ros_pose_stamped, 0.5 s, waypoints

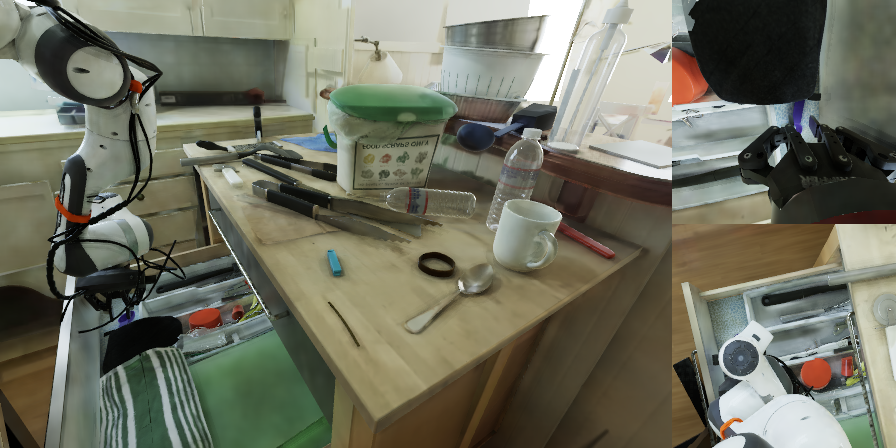R 304 220 -351, -11 3 -99, -92 37 12, 32. Camera 197 -636 312, 66 59 -48, 68 -73 4
pose: {position: {x: 0.3038, y: 0.2197, z: -0.3506}, orientation: {x: 0.558, y: -0.827, z: -0.043, w: 0.040}}
gripper: {position: 0.0324}

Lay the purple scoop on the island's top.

pose: {position: {x: 0.3003, y: 0.2250, z: -0.3946}, orientation: {x: 0.558, y: -0.828, z: -0.045, w: 0.035}}
gripper: {position: 0.0327}
